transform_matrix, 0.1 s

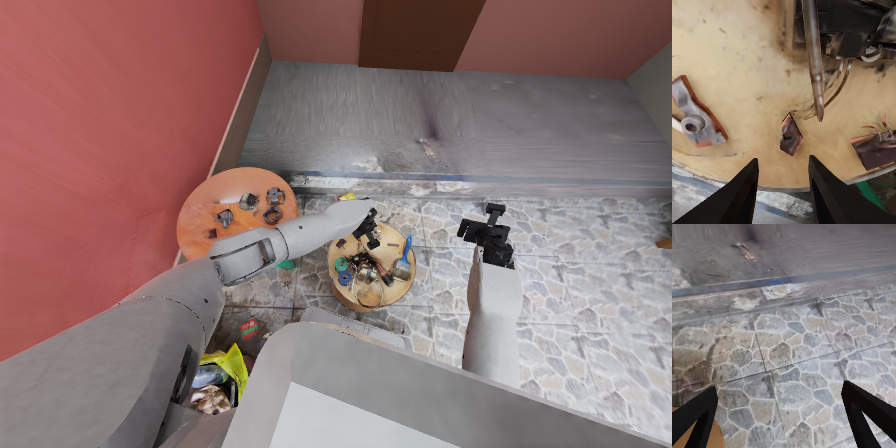R 590 -297 223, 77 -11 -63, -1 -99 15, 89. L 508 89 47, 0 0 -100, -70 72 0, 36. Base. Head 18 66. Camera 140 78 940, 39 12 -91, 30 -95 0
right matrix: 0.637 -0.013 0.771 0.590 0.109 -0.988 -0.107 -0.297 0.763 0.152 -0.628 0.223; gripper: 0.089
left matrix: -0.716 -0.698 -0.002 0.508 -0.698 0.716 -0.004 0.089 0.004 -0.001 -1.000 0.047; gripper: 0.036
base: 0.000 0.000 0.000
head: 0.308 1.157

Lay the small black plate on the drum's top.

right matrix: 0.637 -0.013 0.771 0.590 0.110 -0.988 -0.108 -0.297 0.763 0.153 -0.628 0.222
left matrix: -0.715 -0.699 -0.004 0.507 -0.699 0.715 -0.001 0.092 0.004 0.002 -1.000 0.080; gripper: 0.037
head: 0.307 1.160
